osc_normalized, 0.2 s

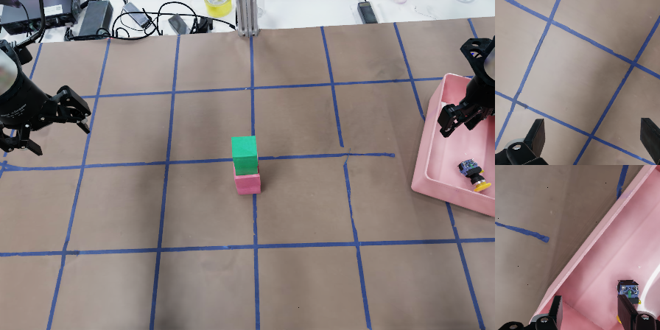R 526 -452 170, -6 -4 -100, 27 -96 2, 55. L 467 344 291, 0 0 -100, 47 -88 0, 87. Camera 175 -21 794, 41 4 -91, -2 -100 -5

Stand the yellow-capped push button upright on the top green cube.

[-0.122, -0.206, -0.047, 0.005, 0.017, 0.022, -0.28, 0.000, 0.000, 0.000, 0.000, 0.000, 0.000, -1.00]
